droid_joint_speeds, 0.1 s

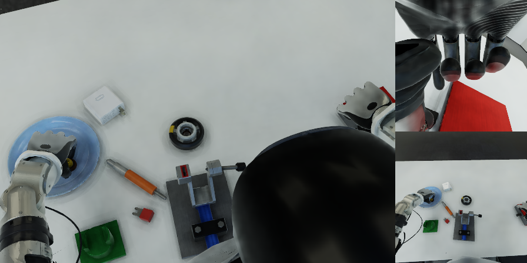R joints 7 -73 16 -10 -51 4 19, 268 -305 57, 4 -25 -97, -99 -16 1, 29, tips -6 -69 136, -7 -112 134, 5 -76 88, 19 -80 85, 30 -85 75. L joints -27 45 -25 34 51 -17 -18, 359 240 14, -2 1 -100, 96 -27 -2, 24, tips -2 77 134, -4 115 134, 7 79 84, 22 81 85, 36 82 77. Camera -32 94 714, 48 -14 -86, -27 -96 0

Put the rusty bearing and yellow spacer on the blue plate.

[0.00, 0.00, 0.00, 0.00, 0.00, 0.00, 0.00, 0.68, 0.000, 0.000, 0.000, 0.000, 0.000, 0.000, 0.000, 0.000, 0.000, 0.000, 0.000, 0.000, 0.000, 0.000, 0.000, 0.01, 0.00, 0.00, -0.01, 0.00, 0.00, 0.00, 1.00, 0.000, 0.000, 0.000, 0.000, 0.000, 0.000, 0.000, 0.000, 0.000, 0.000, 0.000, 0.000, 0.000, 0.000, 0.000]
